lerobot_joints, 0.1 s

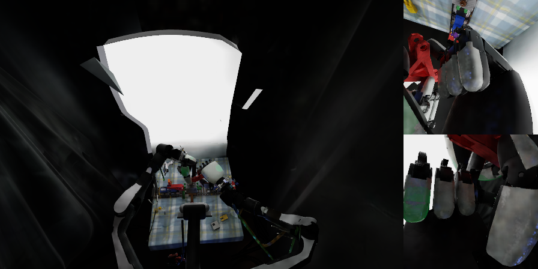R joints -16 -53 45 24 33 -86, 458 -23 238, 0 87 -50, -77 -32 -55, 18, tips 53 100 64, 60 57 69, 27 85 -6, 44 78 -15, 57 75 -29. L joints -9 -96 110 -18 69 50, 456 23 212, -71 -59 -38, 66 -36 -66, 24, tips 38 -97 71, 42 -51 77, 19 -77 4, 34 -75 -9, 48 -74 -22. Camera -47 -45 1183, 64 0 -77, -3 -100 -3
{"right_j1.pos": -15.6, "right_j2.pos": -52.8, "right_j3.pos": 45.3, "right_j4.pos": 23.7, "right_j5.pos": 32.6, "right_j6.pos": -86.3, "right_grip.pos": 19, "right_thumb_x.pos": 53.3, "right_thumb_y.pos": 99.7, "right_thumb_z.pos": 63.7, "right_index_x.pos": 59.9, "right_index_y.pos": 57.0, "right_index_z.pos": 68.7, "right_middle_x.pos": 27.3, "right_middle_y.pos": 84.9, "right_middle_z.pos": -5.9, "right_ring_x.pos": 44.1, "right_ring_y.pos": 78.3, "right_ring_z.pos": -15.1, "right_little_x.pos": 57.3, "right_little_y.pos": 75.4, "right_little_z.pos": -29.1, "left_j1.pos": -8.8, "left_j2.pos": -95.7, "left_j3.pos": 109.7, "left_j4.pos": -17.7, "left_j5.pos": 69.3, "left_j6.pos": 50.1, "left_grip.pos": 25, "left_thumb_x.pos": 37.9, "left_thumb_y.pos": -97.2, "left_thumb_z.pos": 71.5, "left_index_x.pos": 41.6, "left_index_y.pos": -50.7, "left_index_z.pos": 77.1, "left_middle_x.pos": 19.3, "left_middle_y.pos": -76.6, "left_middle_z.pos": 3.8, "left_ring_x.pos": 34.3, "left_ring_y.pos": -75.4, "left_ring_z.pos": -8.6, "left_little_x.pos": 48.1, "left_little_y.pos": -74.3, "left_little_z.pos": -22.3}

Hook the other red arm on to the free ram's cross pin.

{"right_j1.pos": -15.6, "right_j2.pos": -52.8, "right_j3.pos": 45.3, "right_j4.pos": 23.7, "right_j5.pos": 32.6, "right_j6.pos": -86.3, "right_grip.pos": 4, "right_thumb_x.pos": 53.3, "right_thumb_y.pos": 99.9, "right_thumb_z.pos": 63.8, "right_index_x.pos": 59.9, "right_index_y.pos": 57.0, "right_index_z.pos": 68.7, "right_middle_x.pos": 27.3, "right_middle_y.pos": 84.9, "right_middle_z.pos": -6.0, "right_ring_x.pos": 44.1, "right_ring_y.pos": 78.3, "right_ring_z.pos": -15.1, "right_little_x.pos": 57.2, "right_little_y.pos": 75.4, "right_little_z.pos": -29.1, "left_j1.pos": -8.8, "left_j2.pos": -95.7, "left_j3.pos": 109.8, "left_j4.pos": -17.7, "left_j5.pos": 69.3, "left_j6.pos": 50.2, "left_grip.pos": 34, "left_thumb_x.pos": 37.9, "left_thumb_y.pos": -97.5, "left_thumb_z.pos": 71.6, "left_index_x.pos": 41.6, "left_index_y.pos": -50.3, "left_index_z.pos": 77.3, "left_middle_x.pos": 19.3, "left_middle_y.pos": -76.6, "left_middle_z.pos": 3.7, "left_ring_x.pos": 34.3, "left_ring_y.pos": -75.4, "left_ring_z.pos": -8.7, "left_little_x.pos": 48.1, "left_little_y.pos": -74.3, "left_little_z.pos": -22.3}
